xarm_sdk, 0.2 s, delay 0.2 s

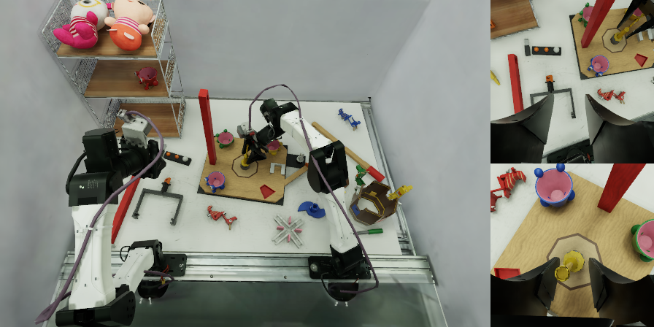R 382 9 91, -31 77 -56, 93 38 0, 41. L 234 273 293, 76 -31 -57, -31 -95 11, 45. Camera -160 31 953, 51 -2 -86, 1 -100 3
right.set_servo_cartesian([381.7, 9.3, 91.0, -179.9, -55.7, 112.0])
right.set_gripper_position(405)
left.set_servo_cartesian([233.9, 273.3, 292.8, 169.5, -54.5, -9.3])
left.set_gripper_position(448)

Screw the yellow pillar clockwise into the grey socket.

right.set_servo_cartesian([380.5, 11.8, 91.3, -179.7, -55.2, 111.9])
right.set_gripper_position(412)
left.set_servo_cartesian([233.6, 273.2, 292.9, 169.5, -54.5, -9.3])
